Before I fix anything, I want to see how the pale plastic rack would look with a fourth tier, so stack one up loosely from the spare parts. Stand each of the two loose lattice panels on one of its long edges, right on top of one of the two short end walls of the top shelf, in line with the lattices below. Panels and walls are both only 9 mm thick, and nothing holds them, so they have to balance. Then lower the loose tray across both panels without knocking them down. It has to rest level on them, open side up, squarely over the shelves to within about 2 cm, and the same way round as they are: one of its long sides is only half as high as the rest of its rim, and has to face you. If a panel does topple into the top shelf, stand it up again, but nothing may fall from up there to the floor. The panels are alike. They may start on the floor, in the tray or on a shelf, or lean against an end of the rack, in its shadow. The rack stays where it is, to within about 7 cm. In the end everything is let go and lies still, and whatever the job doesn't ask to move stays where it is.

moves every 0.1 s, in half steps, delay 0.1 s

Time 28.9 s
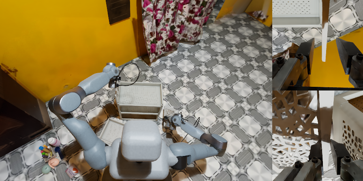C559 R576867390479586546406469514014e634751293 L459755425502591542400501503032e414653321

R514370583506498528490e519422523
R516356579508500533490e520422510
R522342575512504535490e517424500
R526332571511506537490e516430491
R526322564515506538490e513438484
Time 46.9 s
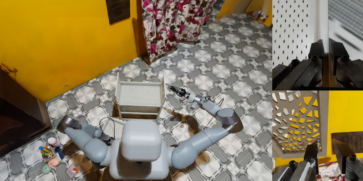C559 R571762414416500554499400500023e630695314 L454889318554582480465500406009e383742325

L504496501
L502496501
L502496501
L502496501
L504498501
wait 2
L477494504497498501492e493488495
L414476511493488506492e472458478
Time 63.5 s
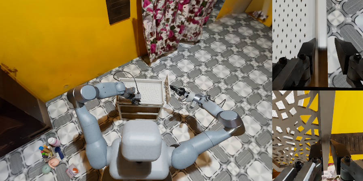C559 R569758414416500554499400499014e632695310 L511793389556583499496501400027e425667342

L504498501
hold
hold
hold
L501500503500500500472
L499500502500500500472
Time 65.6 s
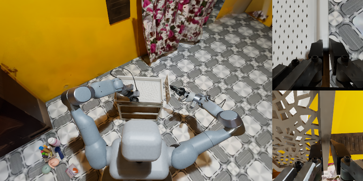C559 R569758414416500554499400499014e632695310 L508783389556583499496501400009e420663336

L500496504
L500496504
L500496504
L501496503
L499498502
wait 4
L493498506500498500492e494502500
L473492524503492499492e471508491
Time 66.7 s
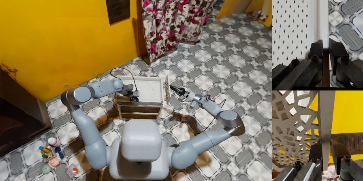C559 R569758414416500554499400499014e632695310 L508783390556583499496501400009e419664336

L442488544506482496492e439516480
L413482562507472492492e413526465
L385484566507466492492e394536453
L361490568509460493492e383550438
L346496563508456490492e377564425
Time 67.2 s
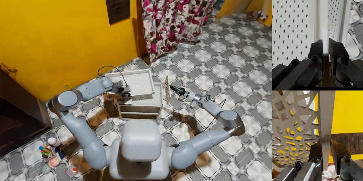C559 R569758414416500554499400499014e632695310 L487779403558580516518507402009e401670328

L336506549506454490492e379578413
L331520534506454490492e389588404
L335530520504454489492e403596397
L347540501502456490492e420598397
L364546491499460491492e440596401
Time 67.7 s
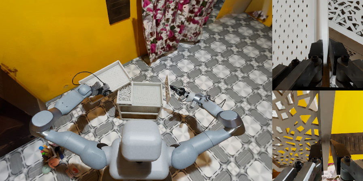C559 R569758414416500554499400499014e632695310 L444783414552573544556509418009e374690305

L386546483499464491492e456588411
L411544480499472491492e471576426
L439534480500480496492e484558444
L467522487499488497492e492534467
L493506495e498512488
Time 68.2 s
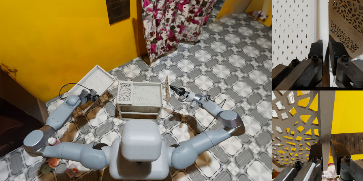C559 R569758414416500554499400499014e632695310 L419794411543571556577505436009e364709286

L505500498
L504498500
L504498500
L504498500
L504498500
L504498500
hold
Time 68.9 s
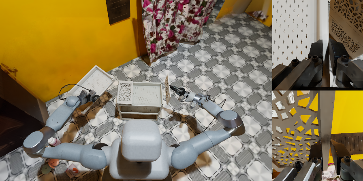C559 R569758414416500554499400499014e632695310 L419795410543570557577504437009e364711285

hold
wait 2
L498506499e500500500
L490522498e500498506
L478542500499500504492e501496513
L465568497495498507492e504496523
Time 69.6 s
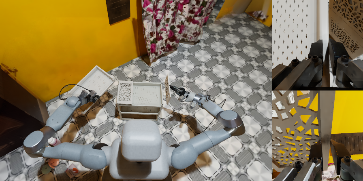C559 R569758414416500554499400499014e632695310 L419797410543570556577505436009e364710286

L457588494495498507492e505496530
L453604488494498509492e507500537
L448620479494498510492e507504542
L451630472494502510492e509512547
L453640460493504508492e512520552
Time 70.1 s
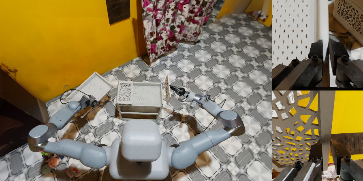C559 R569758414416500554499400499014e632695310 L410820407538575554576508435009e366711295

L456648448493504508492e513530553
L459652434491506507492e514540551
L468650423491508505492e515548545
L474644414491508505492e516556541
L480638404492508503492e515560532
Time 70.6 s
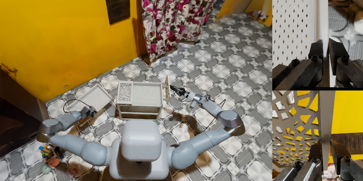C559 R569758414416500554499400499014e632695310 L403855393538579547571508430009e369719307

L489628399493508502492e516564524
L493616398494508500492e515564517
L497600400492508499492e513562510
L498582409494506498492e512554503
L498564424496504499492e511546500
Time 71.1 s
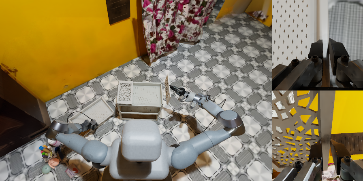C559 R569758414416500554499400499014e632695310 L404883370543581540565503424009e373734312

L496548440e507534498
L494528465498502499492e505520498
L493512486e501510498
L491502501
L493500502
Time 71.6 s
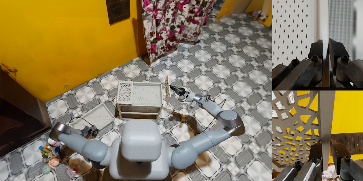C559 R569758414416500554499400499014e632695310 L404891359545581537563500422009e375741312

L494500500
L494500500
L494500500
L494500500
L494500500
L496500499
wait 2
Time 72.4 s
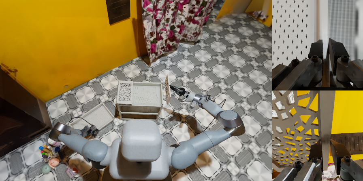C559 R569758414416500554499400499014e632695310 L404891360545581538563501423009e375741312

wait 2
R494500500 L500508500
R489500500 L500514500
R489498500 L500516500
R488498502 L501514503
R488496502e486480514 L500512504
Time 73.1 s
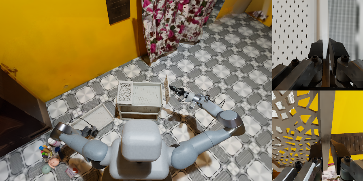C559 R567758414416500554500400499014e632695311 L403893359545581538563501423009e375743313

R487498501e485478516 L503512503
R489500500 L501510503e500512489
R491500501 L501508503e497512486
R490498503 L499508504
R488498502 L499508504
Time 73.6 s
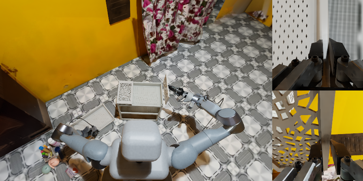C559 R565758414416500554500400499014e630692313 L404896359545581538563501423009e376746312

R489496500501500498490e487482510 L501508503
R489496500e487480512 L503506503
R488498502 L501506503
R489500500 L501506503
R491500501 L503506503
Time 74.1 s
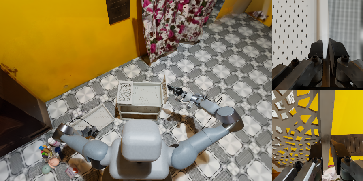C559 R563758414416500554499400499014e628690315 L403898359545581537563501423009e377747312

R489498500 L503502503e496506488
R488498502 L503500503e493504484
R487498501e490488509 L499498504
R490496503e490488509
R494498500
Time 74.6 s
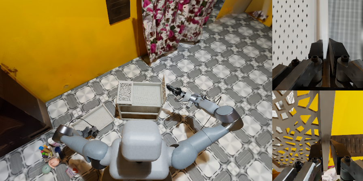C559 R561758415416500554499400499014e627689316 L404898359545581538563501423009e376748310

hold
hold
hold
hold
hold
L501502498500500500517
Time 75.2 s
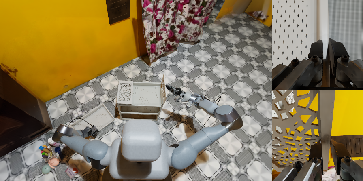C559 R561758414416500554499400499014e627689316 L404898360545581538563501423009e376748310

L501502498500500500517
L500500500500500500514
L501502498500500500505
hold
hold
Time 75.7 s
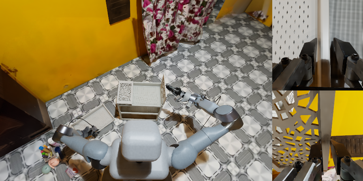C559 R561758415416500554499400499014e627689316 L404898360545581538563501423024e376748310

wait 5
L501488498
L501476498
L500468500
L502468501
L503468499
L503470499
